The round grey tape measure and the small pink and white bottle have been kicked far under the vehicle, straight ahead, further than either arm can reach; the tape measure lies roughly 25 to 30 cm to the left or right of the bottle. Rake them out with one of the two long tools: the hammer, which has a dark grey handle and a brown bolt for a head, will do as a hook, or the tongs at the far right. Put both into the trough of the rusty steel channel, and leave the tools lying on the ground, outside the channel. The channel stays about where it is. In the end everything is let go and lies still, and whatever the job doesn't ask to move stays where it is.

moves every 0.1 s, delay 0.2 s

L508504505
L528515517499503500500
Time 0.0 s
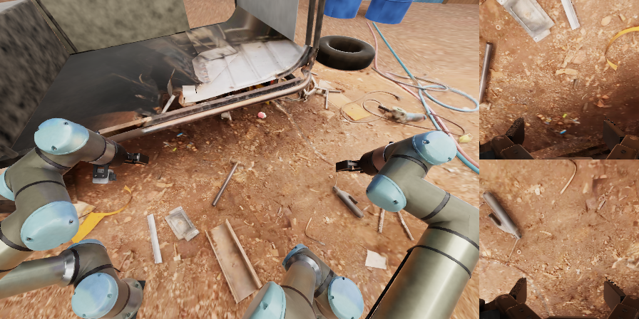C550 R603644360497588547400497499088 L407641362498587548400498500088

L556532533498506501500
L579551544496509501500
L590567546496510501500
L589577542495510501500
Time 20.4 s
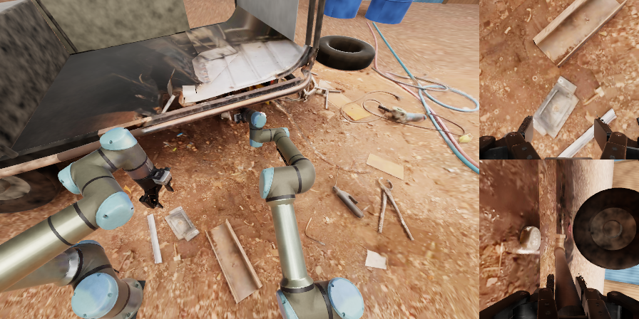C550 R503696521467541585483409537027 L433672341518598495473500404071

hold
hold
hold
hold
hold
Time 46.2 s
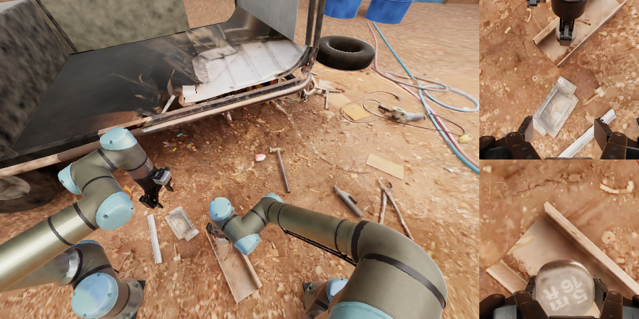C550 R487735323500600500594500466064 L433672341518598495473500404071

hold
hold
hold
R501501500500500500516
R501501500500500500516
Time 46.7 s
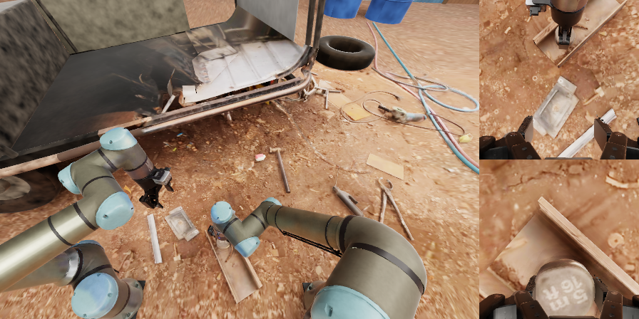C550 R487738323500600500594500466064 L433672341518598495473500404071

R501500500500500500516
R500500500500500500510
R500494500
R500488500
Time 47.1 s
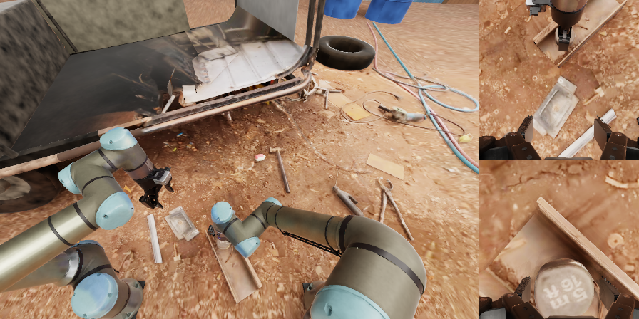C550 R488738323500600500594500466080 L433672341518598495473500404071

R500482500
R499482501
R499482501
R499483501
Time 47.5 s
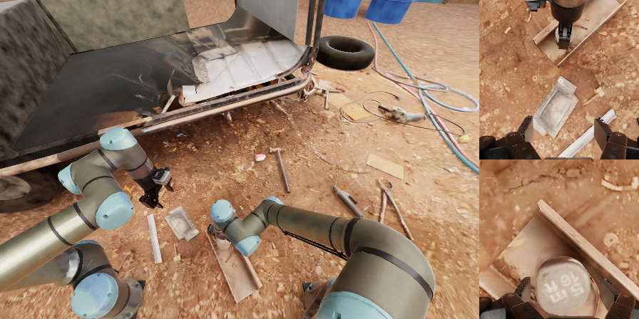C550 R488733323500600500594500466080 L433672341518598495473500404071

R500482500
R500482500
R500488500
R499494501
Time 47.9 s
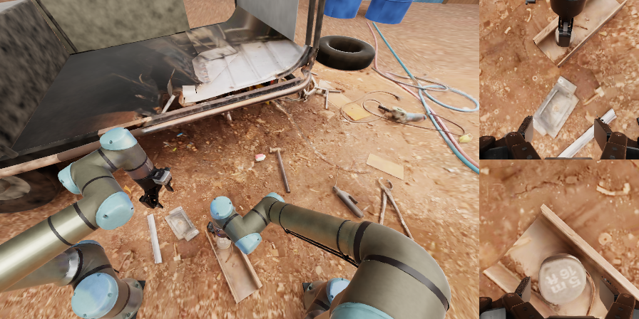C550 R488727323500600500594500466080 L433672341518598495473500404071

hold
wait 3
R499499507500501500500
R497497526500505500500
R495494555500511500500
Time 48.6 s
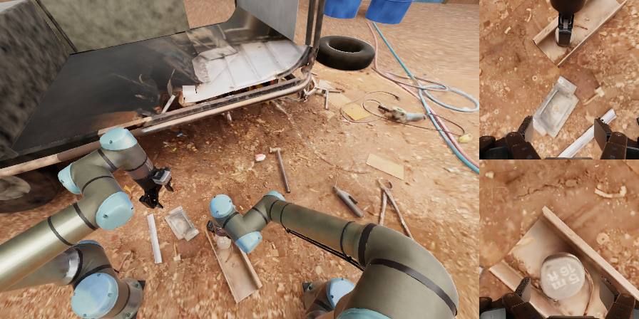C550 R488726323500600500594500466080 L433672341518598495473500404071

R496492585500517500500
R502491610500522500500
R513493629499526500500
R527495642499529500500
